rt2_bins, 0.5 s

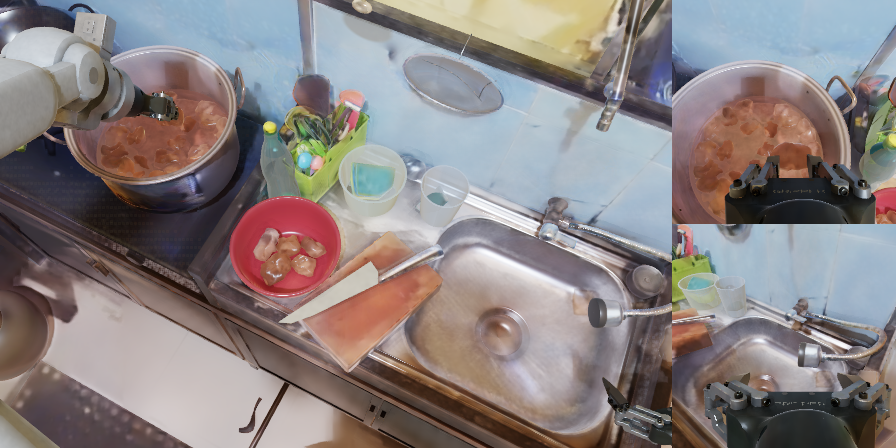R 294 -341 186, 77 22 -60, 27 -96 0, 102. L 610 416 264, 49 -8 -87, -7 -100 5, 32. Camera 81 74 1007, 44 5 -90, 12 -99 0

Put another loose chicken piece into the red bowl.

0 128 128 128 128 128 128 0 98 91 129 123 137 116 191
